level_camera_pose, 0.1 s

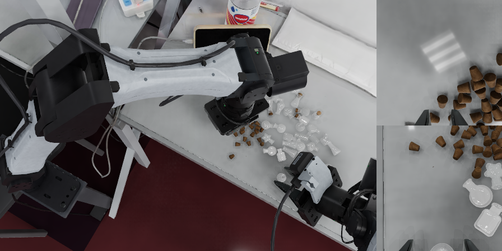R 192 764 100, -62 62 48, 62 2 78, 32. L 90 749 210, 3 100 -8, 86 2 51, 14. Camera 795, 0 96 26, 100 0 0
R548691275438562548562502578032 L522687303503600492586502551014

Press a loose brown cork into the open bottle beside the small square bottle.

R548691275438562548562502578033 L522689302503600493585501552014
